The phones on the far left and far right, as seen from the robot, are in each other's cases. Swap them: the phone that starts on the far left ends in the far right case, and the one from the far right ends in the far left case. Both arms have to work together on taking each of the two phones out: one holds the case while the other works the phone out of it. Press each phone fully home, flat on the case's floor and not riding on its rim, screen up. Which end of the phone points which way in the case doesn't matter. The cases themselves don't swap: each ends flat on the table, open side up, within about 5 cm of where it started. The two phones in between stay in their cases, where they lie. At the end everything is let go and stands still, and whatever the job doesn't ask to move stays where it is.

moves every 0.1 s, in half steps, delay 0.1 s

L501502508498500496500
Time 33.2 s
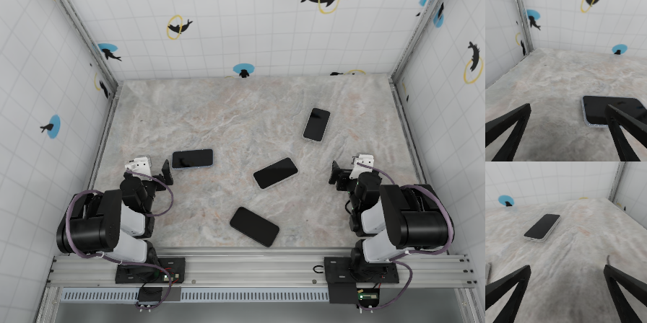C560 R574720375503536593600507495093 L416715377497528596600493505093

L504506514495500491500
L508510531489498479500
L510508549486496469500
L516510561479494460500
L522518560472494455500
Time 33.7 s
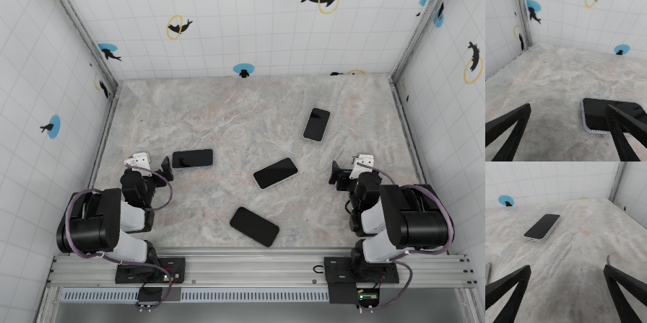C560 R574720375503536593600507495093 L416716381497532595599486508093

L529526553466494450500
L530528547463492448500
L533526538461490446500
L534522534459488449500
L536516528459486449500
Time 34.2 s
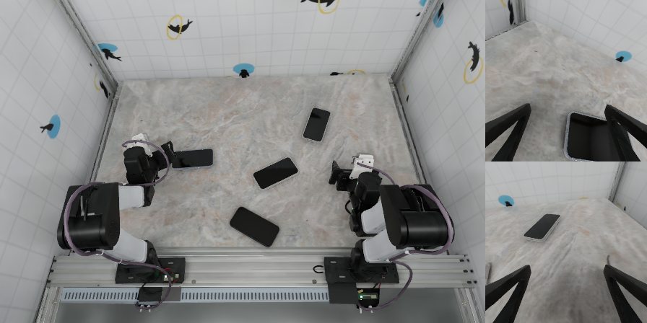C560 R574720375503536593600507495093 L419716393502546589591462517093

L537512524457486449500
L538510513458484451500
L539506509456482451500
L540504501456480453500
L538502499454478455500
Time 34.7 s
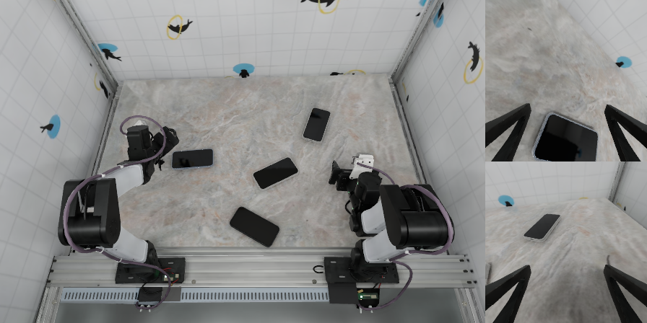C560 R574720375503536593600507495093 L424714399509561579575445535093

L537508493454478457500
L537514489452476458500
L538522485453474460500
L540524483453472460500
L540520481453470464500
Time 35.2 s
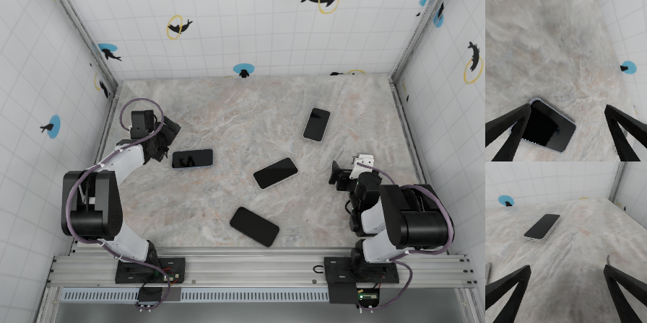C560 R574720375503536593600507495093 L429713401514575565555440558093

L538516481453468464500
L536512479454468467500
L535512477454466467500
L537512471452466470500
L536512469450464472500
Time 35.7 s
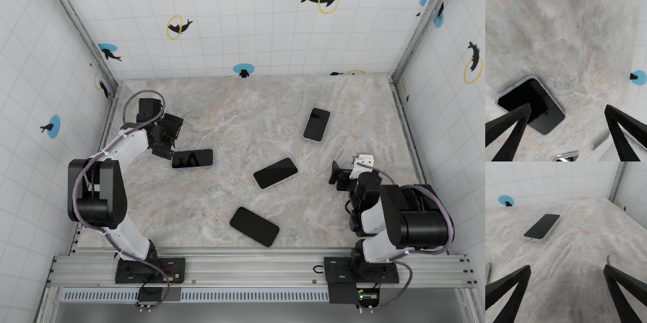C560 R574720375503536593600507495093 L435714400518585549531448579093

L536510465448464474500
L536508463449462476500
L533512460449464480500
L531518456450466484500
L523528457454472488500
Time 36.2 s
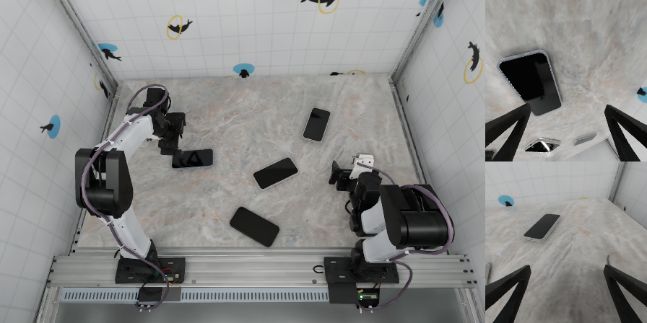C560 R574720375503536593600507495093 L440714399521592533507465593093

L517532462461480493500
L512530466467486494500
L513524472473490495500
L513520476477494497500
L511520478479496497500
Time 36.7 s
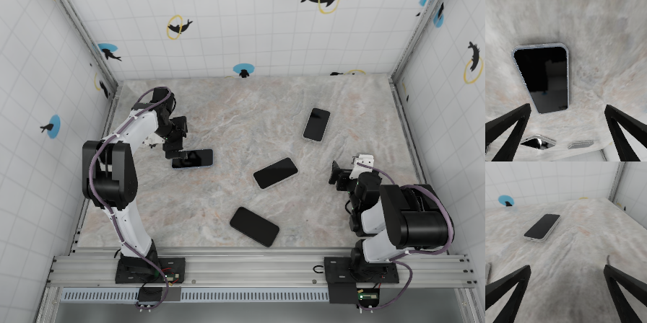C560 R574720375503536593600507495093 L441719396521595521496480598093

L511520478481498496500
L510518481484498498500
L510512481486498498500
L510508483486498498500
L510506483488500498500
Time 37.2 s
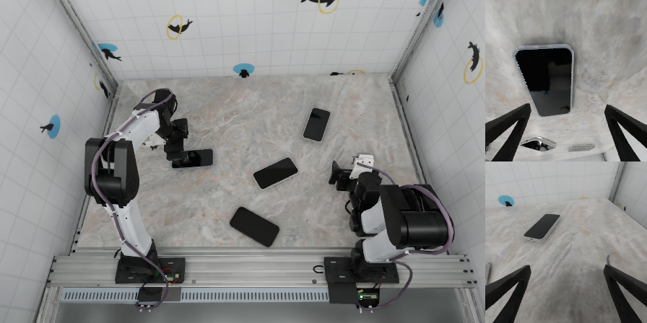C560 R574720375503536593600507495093 L441722395521596518495483598093

L510506483488500498500
L510506483488500498500
L510506483488500498500
L510506483488500498500
L510506483488500498500
L510506483488500498500
L508504485490500497500
L506502487492498499500
L503498492
L501498496
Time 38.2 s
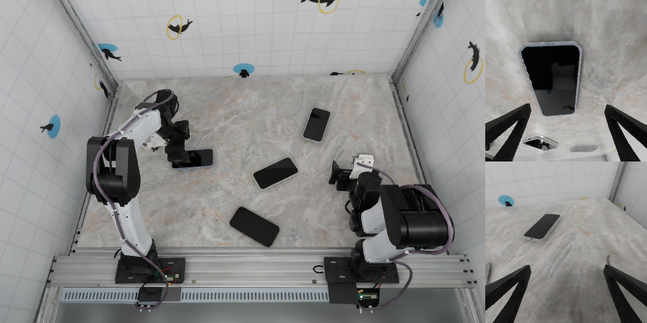C560 R574720375503536593600507495093 L442723393522597513495487599093

hold
hold
hold
hold
L500506498
L502510498496500500500
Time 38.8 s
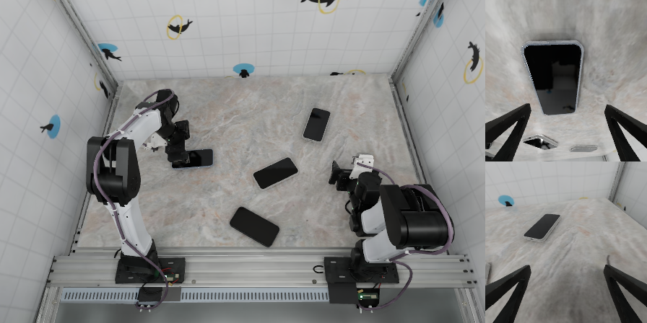C560 R574720375503536593600507495093 L442722393522597513494488599093

L501524494494500501500
L501534492490502501500
L501538490490502501500
L501538490490502501500
L503532492492502501500
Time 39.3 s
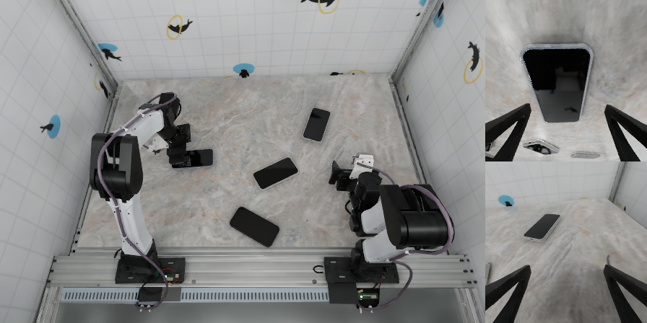C560 R574720375503536593600507495093 L442728392521597507494494600093

L501520494
L501518494496502500500
L501516496
L501522494496500499500
L501524494496500499500
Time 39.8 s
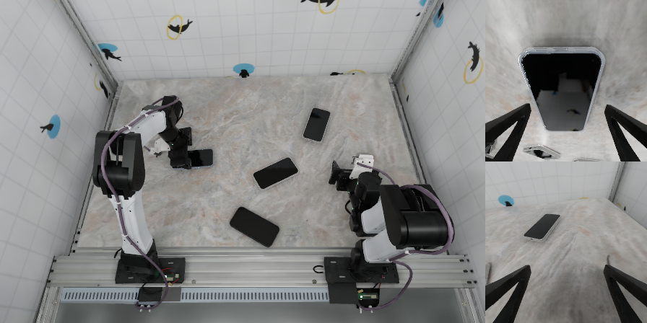C560 R574720375503536593600507495093 L443731391521598504495497600093

L501524494496500500500
L501522494496500500500
L500516496
L500512496
L500508498
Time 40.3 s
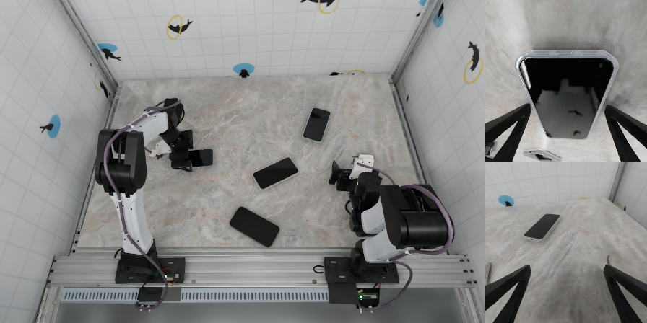C560 R574720375503536593600507495093 L443734390521598501495500600093

L500508498
L500508498
L500506498
L500508498
L500508498
L500508498
L500506498
L500506498
L500506498
L500506498
L500508498500500500460
L500506498500500500460
L500506498500500500460
L500506498500500500460
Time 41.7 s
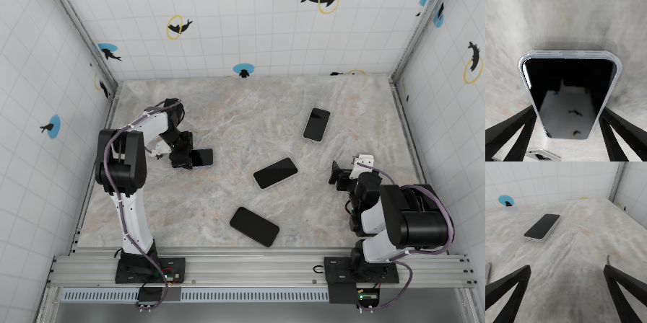C560 R574720375503536593600507495093 L443734390521598501495500600075

L500506498500500500460
L500492502506500499490
L501478506510500499490
L502444514520500498490
L503410524530500496490
L503388526534500496490
L504378530538500495490
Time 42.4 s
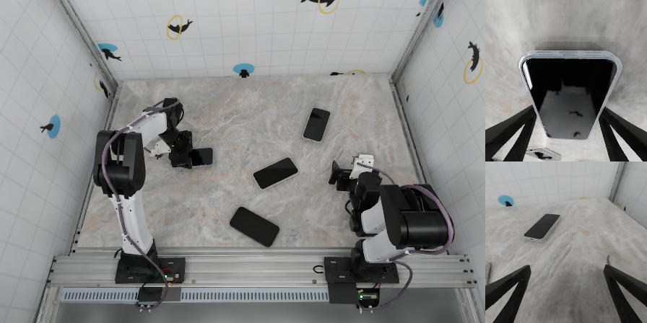C560 R574720375503536593600507495093 L443731390522598505495497600075

L503404522530500496490
L502434516522500497490
L501456510514502498490
L501462510512502499490
L501462510512502499490
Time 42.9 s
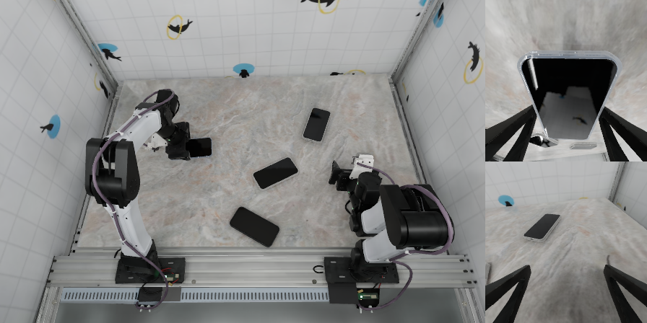C560 R574720375503536593600507495093 L443721393523596514494487599075

L501462510512502499490
L501462510512502499490
L501462510512502499490
L501464510512500499490
L501468508510500499490
L501482506506502499490
L500492504
L500494504
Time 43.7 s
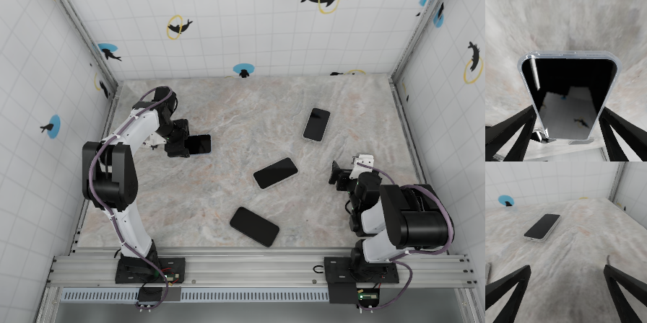C560 R574720375503536593600507495093 L443717393523596518494483598075

L500494504
L500494504
L500494504
L499494504
L500494504
L500494504
L500496504
L500494504
L500494504
R493494505502496500500 L511490511505502495490
R487488510504490498500 L522484517507504491490
R472474518507482495500 L548472528512508482490
R459460525511472493500 L569458538517512476490
R459454527513472492500 L567462538515512476490
R453444528517468492500 L573458539517514472490
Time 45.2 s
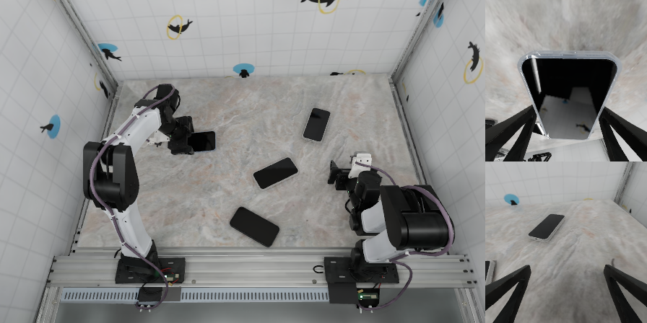C560 R571719376498535594600505501093 L449714395530593520497480598075

R447444525517464490500 L576456543516514470490
R442442523517462490500 L582456544518516468490
R434428522521458487500 L598448546519520461490
R426420519522452485500 L612444544521524457490
R423412514526448485500 L620436540520526453490
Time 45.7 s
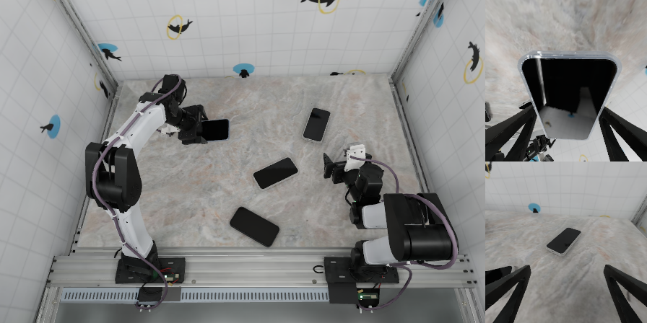C560 R563710380481526595598499520093 L463703399547585525503470595075

R420412508526448483500 L626432537520530451490
R421414496528448480500 L623426529518530449490
R422412490530448480500 L620422523518532449490
R425410481530448480500 L616420512518534449490
R427410477532448480500 L614416506518536449490
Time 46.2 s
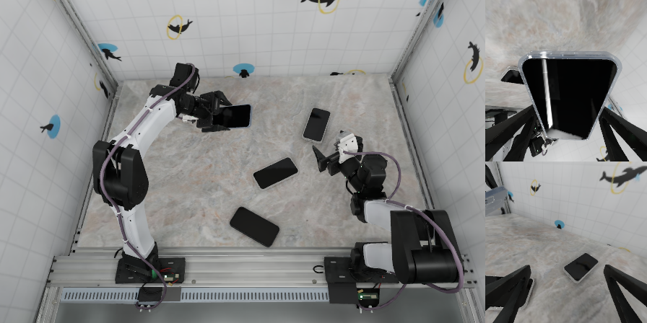C560 R552695381457514589588484545093 L483689402570567522511458590075

R428408469532448480500 L611414498518538449490
R431410462534450480500 L606410493518540451490
R434412454534450480500 L599408484516542452490
R437414447534452480500 L594408478516544452490
R440416441536452481500 L587410469516546454490
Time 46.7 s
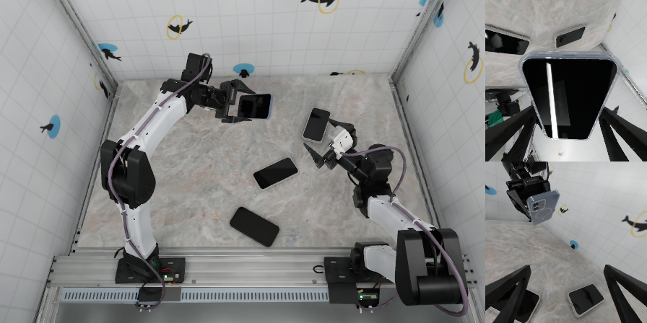C560 R541679377435503576570464562093 L501672398588546510518447583075

R444416436536452481500 L582412462516548454490
R449420430536454481500 L575414454517548456490
R450420426536454481500 L568416449517550456490
R456424419536456481500 L558422450515548460490
R460430418536456481500 L548430452515546462490
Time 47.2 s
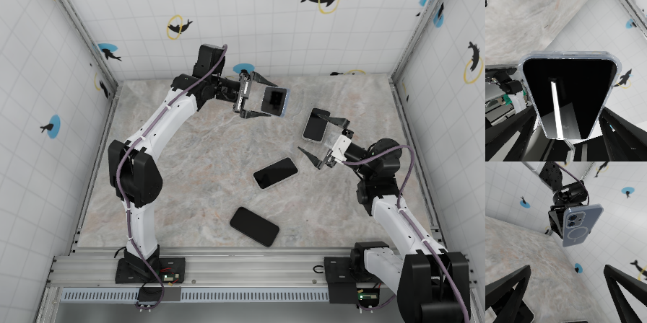C560 R533664366417495556548443566093 L515655388596525489525436572075

R470450433527466487500 L532452468512534470490
R478468450517474490500 L520474483509524479490
R483482464509482493500 L514486496506518485490
R488480471507486495500 L510492501506514487490
R488476471507488495500 L512496501507512489490
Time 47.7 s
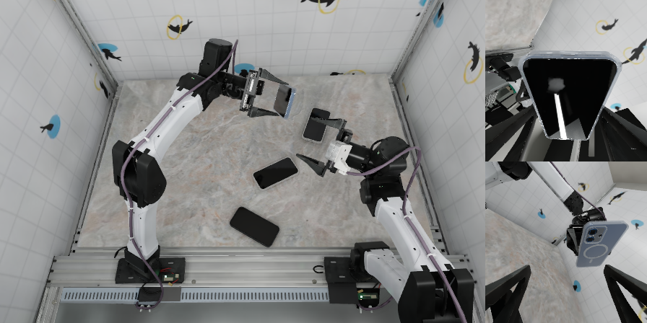C560 R529657358409493541533430563093 L519647381596514475527429565075

R491476477508490497500 L512502502505512491490
R491478479506490497500 L513504504505510491490
R494484483504492498500 L511504507505508491490
R494484487504494498500 L509508507503508494490
R497484488 L509508507503508494490
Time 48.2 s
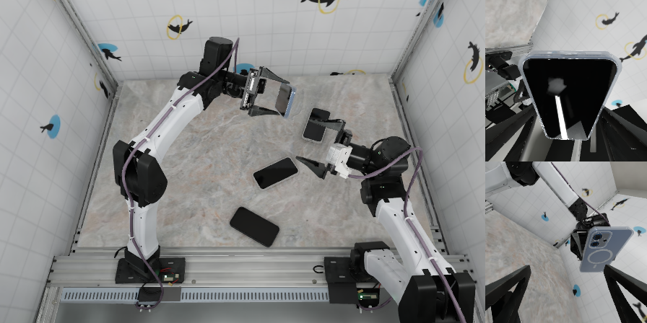C560 R528656355407494537530428562093 L520645381596513473527428564075

R497484490 L509510507503508494490
R497484490 L509510507501506494490
R497484490 L509510507501506494490
R497484490 L509510507503506494490
R497484490 L509514507503506496490
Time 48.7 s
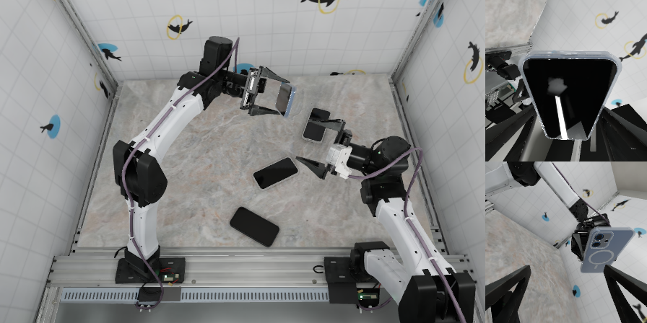C560 R528656355407494536529427562093 L520645381596512473527428564075

R497484490 L509514507503508496490
R497484490 L509514507501508496490
R497488492 L509514507501506496490
R497496494 L509514507501506496490
L509516507501506496490
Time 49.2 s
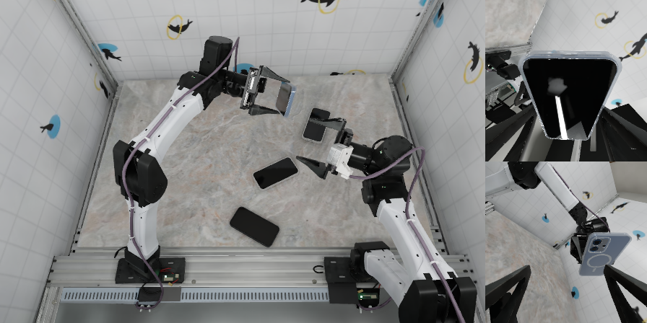C560 R528653354407493535528426561093 L520645381596512473527428564075

L507516507501506496490
L507514507501506496490
L509516507501506496490
L509516507501506496490
L507516507501506496490
L507514507501506496490
L509516507501506496490
L509516507501506496490
L509516507501506496490
L507514507501506496490
L509516507501506496490
L507514507501506496490
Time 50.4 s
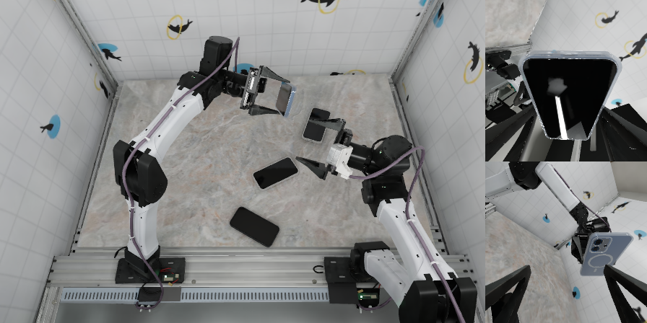C560 R528654354407494535528427562093 L520645381595512473527428564075

L507514507503506496490
L507514507503506496490
L507512507503504496490
L507512507503504496490
L507512507503504496490
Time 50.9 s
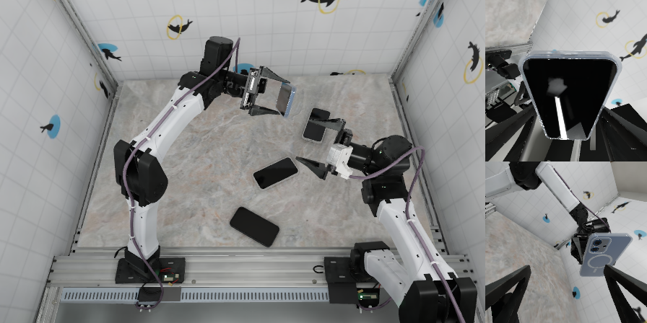C560 R528654354407494535528427562093 L520645381595512472527428564075

L507512507501504496490
L507514505
L507514505
L507516505
L505516505
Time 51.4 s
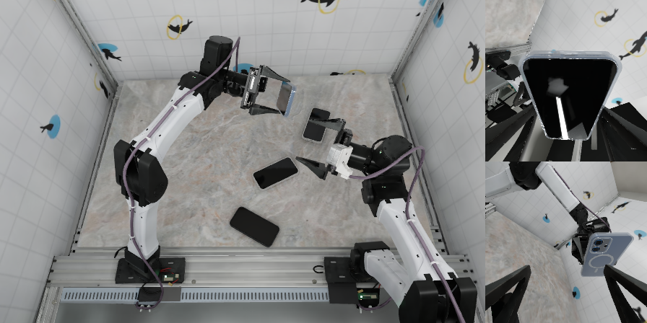C560 R528654354407494535528427562093 L520644381595511473527427563075

R494498503 L505516505
R491498505 L505516505
R481498510 L505516505
R480498515500504498500 L505516505
R481502523498508498500 L505516505
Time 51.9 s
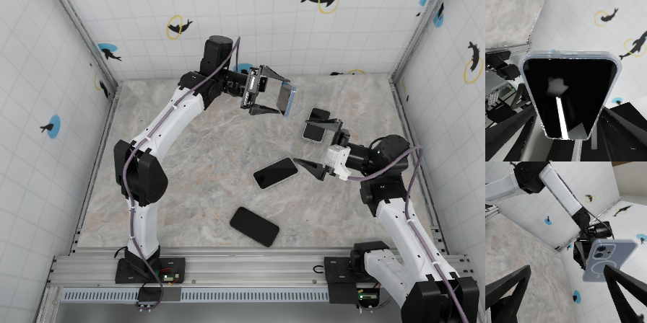C560 R525653352405494532526425562093 L520644381595511472527427563075

R489506528496510499500 L505518505
R492510529494512499500 L505518505
R490510530494510497500 L502512504
R487506528496510497500 L502504502
R491506527496510499500
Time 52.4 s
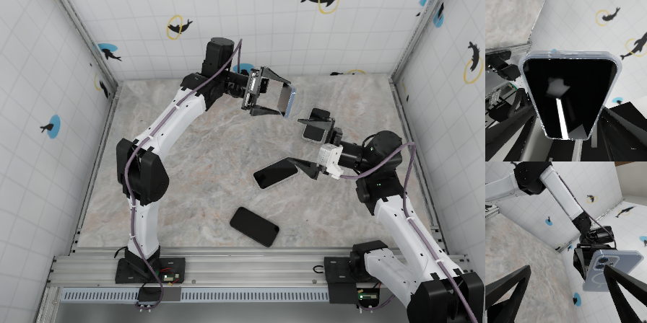C560 R521652353405495531524425562093 L521646381595510471527427563075

R495510527496510499500
R497510525496510499500
R499510524496508499500 L500504500
R500506520498508500500
R502506520498508500500
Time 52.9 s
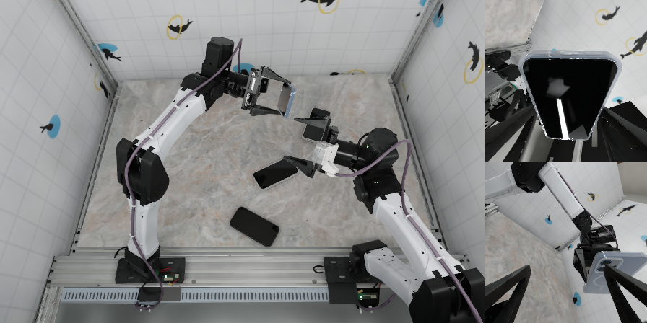C560 R520652354406496532524425562093 L521646381595510471527427562075

R502506518498508500500
R502506518498506500500
R502506518498506500500
R502506516498506500500
R502506516498506500500
R502506516498506500500
R502506516498506500500
R502506516498506500500
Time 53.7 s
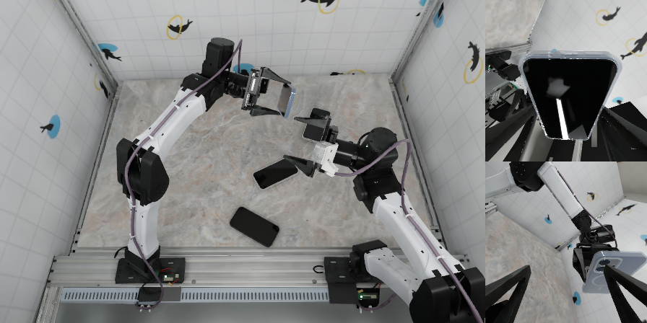C560 R520652354406496533525425562093 L521646381595510471527427563075

R502504514498506500500
R501502510
R501500506
hold
hold
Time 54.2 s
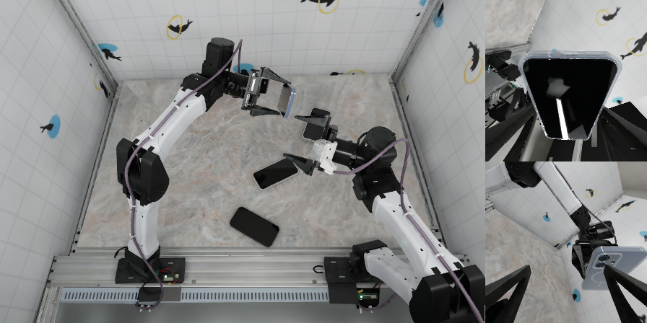C560 R520653356407496536526426562093 L521646381595510471527427563075

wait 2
R498498502
R496498502
R490496503
R487494506
R481492508
R479492511
